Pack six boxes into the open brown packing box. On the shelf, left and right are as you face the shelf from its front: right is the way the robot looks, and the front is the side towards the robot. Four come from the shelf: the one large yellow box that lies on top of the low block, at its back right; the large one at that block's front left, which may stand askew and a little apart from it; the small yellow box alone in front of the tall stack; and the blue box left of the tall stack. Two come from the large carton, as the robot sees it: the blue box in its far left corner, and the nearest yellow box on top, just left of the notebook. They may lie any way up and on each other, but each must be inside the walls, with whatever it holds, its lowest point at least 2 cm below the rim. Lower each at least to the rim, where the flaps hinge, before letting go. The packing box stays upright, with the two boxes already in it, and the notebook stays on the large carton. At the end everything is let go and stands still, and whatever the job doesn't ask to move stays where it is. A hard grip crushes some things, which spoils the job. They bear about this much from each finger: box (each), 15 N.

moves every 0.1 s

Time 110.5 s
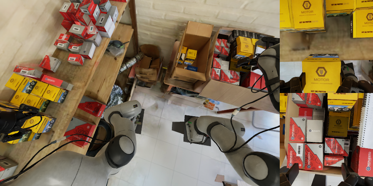C575 R651662329504599516597500476085e608604205 L376617246495600500536501593063e464615211

L500502497
L499503498
L499503500
L499503501
L500502501
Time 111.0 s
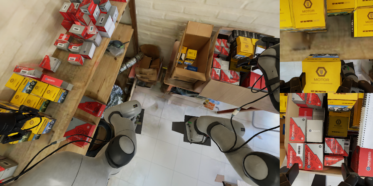C575 R651662329504599516597500476085e608604205 L376617245496600501537501593063e464615211

L500501502
L500501502
L502501516
L504500531
L506500542
L507499550499497502500
L507498552499496501500
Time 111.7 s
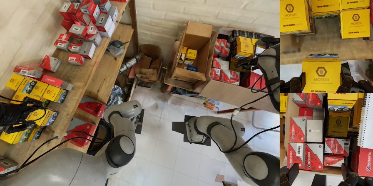C575 R651662329504599516597500476085e608604205 L378617256496600504540498592063e463615212

L506498551498496501500
L505498550498496501500
L504498551497496501500
L505499550497495500500
L506499550497495500500
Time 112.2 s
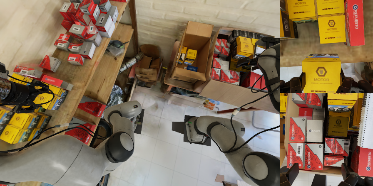C575 R651662329504599516597500476085e608604205 L382617274495600504540498592063e462612216

L507499550498495500500
L507499549498496501500
L510500549498496501500
L512501549498496501500
L513501548498495500500
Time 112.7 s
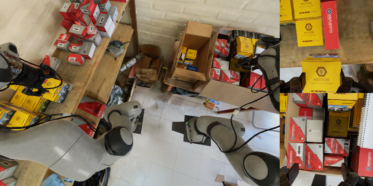C575 R651662329504599516597500476085e608604205 L387616291495600503539499592063e461608222

L515501547498495500500
L516501546498495500500
L517501545498496500500
L520502544498496501500
L522502544498496501500
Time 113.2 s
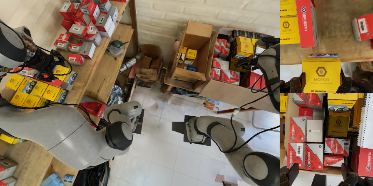C575 R651662329504599516597500476085e608604205 L395616307495600503538499592063e460605227

L523502542499496501500
L525503541499496500500
L526504540499495500500
L527504538499495500500
L529506536498495500500
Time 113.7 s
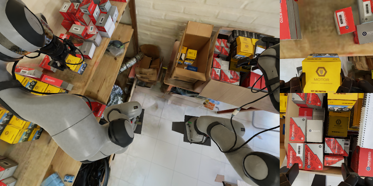C575 R651662329504599516597500476085e608604205 L408616320495600503538499593063e461603230

L530508535498496500500
L530510534498496500500
L532512532499496500500
L534514530499496500500
L534514528499496500500
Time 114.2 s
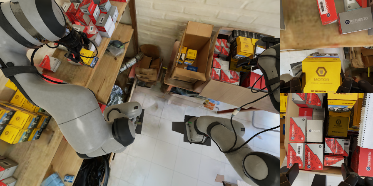C575 R651662329504599516597500476085e608604205 L422618331495600502537500593063e462602233

L535515526499496500500
L537515524499495500500
L536515522499495500500
L538516520499496500500
L538516519499496500500
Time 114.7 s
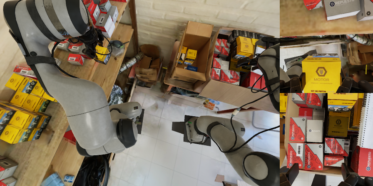C575 R651662329504599516597500476085e608604205 L438622338495600502537500593063e464602233

L538516518500496500500
L539516516500496500500
L540516515500496500500
L539515513500496500500
L539515513500496500500
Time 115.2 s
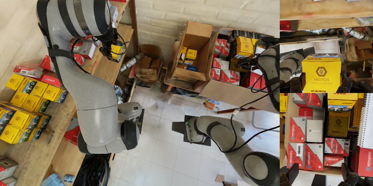C575 R651662329504599516597500476085e608604205 L455627342495600501536501593063e465602233

L539515513500496500500e509499504
L539515513500495500500e508499505
L539515513500495500500
L538515514500495500500
L537515515499496499500
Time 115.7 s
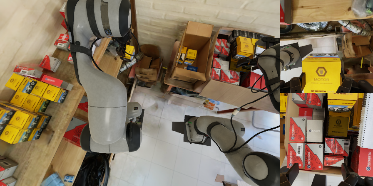C575 R651662329504599516597500476085e608604205 L473631345494600502536500593063e468602234

L537515516499496499500
L539515517499496499500
L539515518499496499500
L540515518499496499500
L541515519498496499500
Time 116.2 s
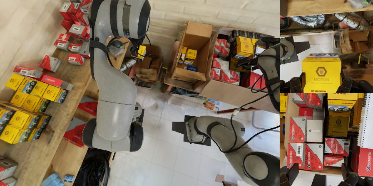C575 R651662329504599516597500476085e608604205 L489636348494600503535500594063e470602236

L540514519498496499500
L541513519498496498500
L542511520498496498500
L542510520499496498500
L542509521499496498500
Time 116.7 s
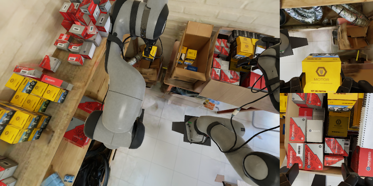C575 R651662329504599516597500476085e608604205 L506641351493600503534499594063e471600241

L543509521498496498500
L543509521498496498500
L544509521498496498500
L545510522498496498500
L544509521498497498500
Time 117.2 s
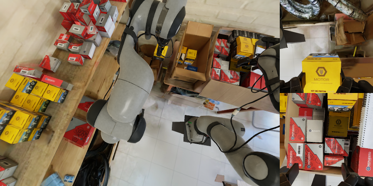C575 R651662329504599516597500476085e608604205 L523645354494600503533499594063e472599249

L543509522498497498500
L543509523498497499500
L541508524498496500500
L541508525498496500500
L542508527498497500500
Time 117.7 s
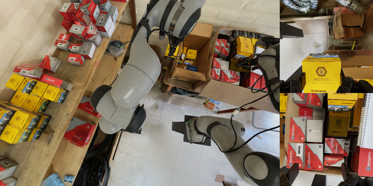C575 R651662329504599516597500476085e608604205 L541649356494600502532500595063e473598260

L541508527499497500500
L542509528499497499500
L544509527498497499500
L543509527498497499500
L545509527498497499500
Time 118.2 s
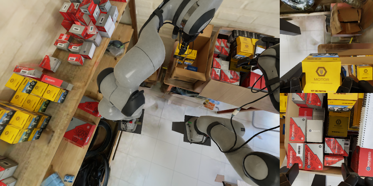C575 R651662329504599516597500476085e608604205 L557652360494600503533499594063e474599277

L545509527498497499500
L544510526497497499500
L544510526497496499500
L544511526497496499500
L542512526497496500500
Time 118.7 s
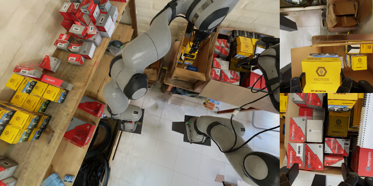C575 R651662329504599516597500476085e608604205 L575655364495600504534498594063e481606296

L541516525497496500500
L541520525497495501500
L540523525497495501500
L537530523498495501500
L535536522498495501500
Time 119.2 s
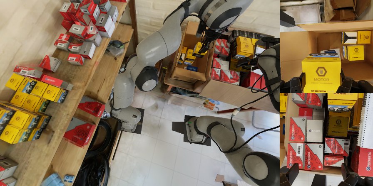C575 R651662329504599516597500476085e608604205 L592661366496600503534499594063e494618306

L529538520498495501500
L518530519499495502500
L511528518499495502500
L506525517500495502500
L503524516500495502500
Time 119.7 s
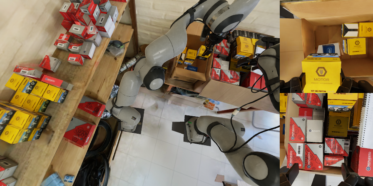C575 R651662329504599516597500476085e608604205 L601670367496600500534501594063e503626309

L502523516501495502500
L503522516501495502500
L503521517502495502500
L502520517502496502500
L502520517502496501500
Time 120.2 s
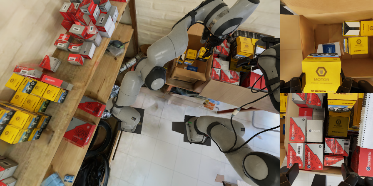C575 R651662329504599516597500476085e608604205 L603674366496600500534502594063e504628310

L502519517501496501500
L501519517501495501500
L499517516502495502500
L498515516502496502500
L497512516502496502500
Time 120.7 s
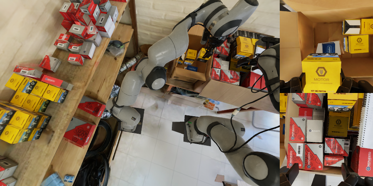C575 R651662329504599516597500476085e608604205 L605676366496600500534502594063e505629310

L496511517502496502500
L496511517502496502500
L495511517502496502500
L497511514501496501500
L499508509
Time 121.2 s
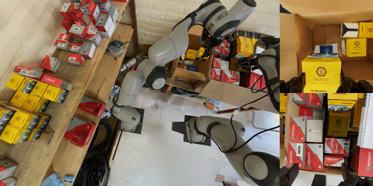C575 R651662329504599516597500476085e608604205 L603678370495600501531501595063e506630311

L500504504
hold
L500497499
L500497499
L499497499
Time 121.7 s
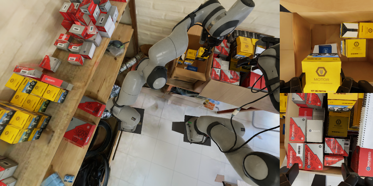C575 R651662329504599516597500476085e608604205 L604679371495600501530501596063e506631312

L499498499
L498499499
L498499499
L498499499
L498499499
L498499499
L499514499
L500529499
L499530498
L497539498
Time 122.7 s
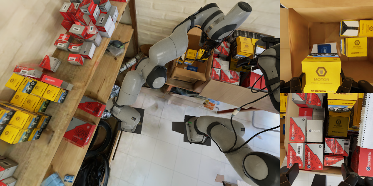C575 R651662329504599516597500476085e608604205 L606685371495600502530500595063e505631312

L496542498
L495532497
L494535497
L494538497
L494530498
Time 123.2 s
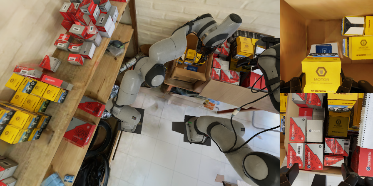C575 R651662329504599516597500476085e608604205 L606699371495600501530500595063e503631315

L494535498
L494538499
L495531499
L495532499
L496530500
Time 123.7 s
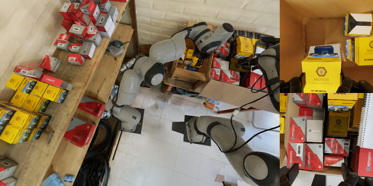C575 R651662329504599516597500476085e608604205 L605711370495600501530500595063e502631316

L497530501
L498526501
L498523501
L499521502
L500519502
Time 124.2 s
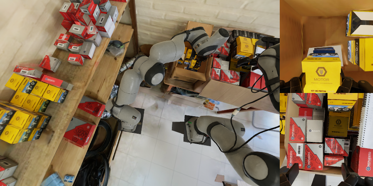C575 R651662329504599516597500476085e608604205 L605718370494600502530500595063e501632317

L500517502
L501516502
L501515502
L501515502
L501515502
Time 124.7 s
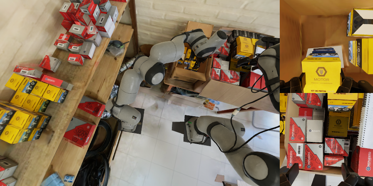C575 R651662329504599516597500476085e608604205 L604722370494600502531500595063e501632317

L501512502
L501510502
L501507502
L501506502
L501505502
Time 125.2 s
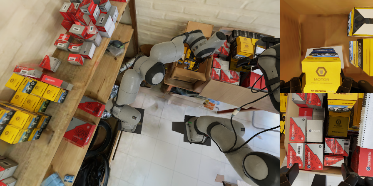C575 R651662329504599516597500476085e608604205 L605724370495600502530500595063e501633318

L501504501
L501502501
hold
hold
hold
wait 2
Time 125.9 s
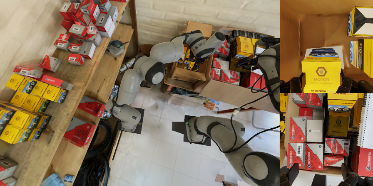C575 R651662329504599516597500476085e608604205 L605725370495600501530500595063e502634318

L500499500500500500526
L500499500500500500526
L500499499500500500525
L500500499499500500511
L499501498
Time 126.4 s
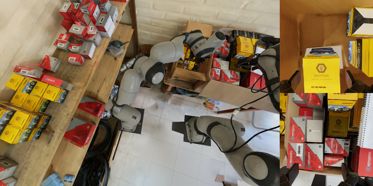C575 R651662329504599516597500476085e608604205 L605724371495600501529500596089e502634318

L499501498
L499501498
L499501498
L499501498
L499501498
L499501498
L500477498
L500453498
L500430499
L499416499
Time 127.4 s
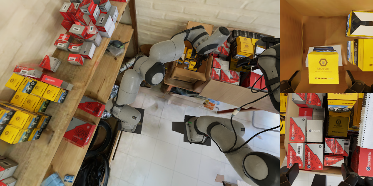C575 R651662329504599516597500476085e608604205 L605714371495600500528501596089e502632317

L496411500
L496411499
L494415499
L493418499
L483427498500503500500
